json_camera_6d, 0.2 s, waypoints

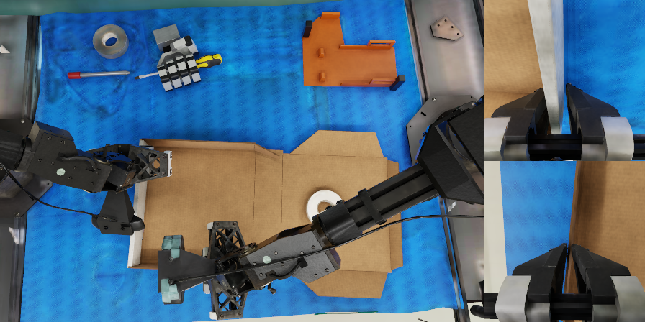R -57 199 683, -39 28 88, -6 -96 28, 3. L -198 -6 761, 9 -10 99, -100 -3 9, 8. Camera 771, 0 -21 -98
{"right": {"position": [-0.057, 0.199, 0.683], "rotation": [-0.921, -0.057, -0.386, -0.057, -0.959, 0.279], "gripper": 0.003}, "left": {"position": [-0.198, -0.006, 0.761], "rotation": [-0.024, 0.994, 0.107, -0.996, -0.033, 0.087], "gripper": 0.008}}

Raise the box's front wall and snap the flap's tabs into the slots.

{"right": {"position": [-0.054, 0.195, 0.697], "rotation": [-0.930, -0.037, -0.366, -0.064, -0.963, 0.262], "gripper": 0.000}, "left": {"position": [-0.199, -0.009, 0.761], "rotation": [-0.019, 0.994, 0.111, -0.996, -0.029, 0.086], "gripper": 0.000}}
